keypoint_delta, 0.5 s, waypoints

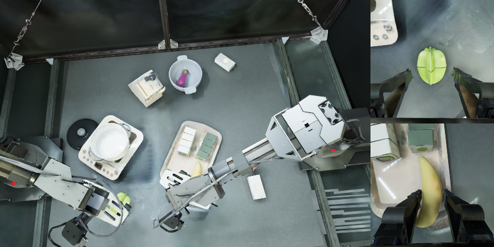R 17 814 134, 19 93 31, 87 -1 -50, 32. L -209 784 64, 5 100 -1, 83 -4 -56, 62. Camera 849, -1 93 37, 100 1 0

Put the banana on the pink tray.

R498483500487501504509501488 L505542500454504526523497479
